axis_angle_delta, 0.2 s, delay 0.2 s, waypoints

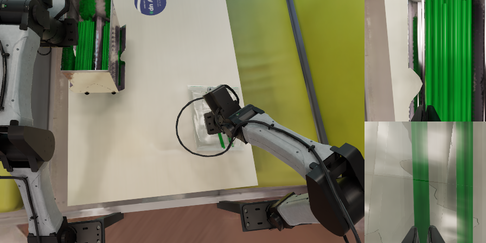R 309 -165 34, 32 2 -95, 14 -99 2, 9. L 541 256 182, 40 -2 -92, -6 -100 0, 3. Camera 91 11 832, 27 -8 -96, -10 -99 5

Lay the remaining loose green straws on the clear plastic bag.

right position: 0.8 0.5 0.5; rotation: 0.59 -0.80 0.09 2.4; gripper: 0.3
left position: 0.0 0.0 -0.1; rotation: 0.71 0.70 -0.09 0.6; gripper: 0.0
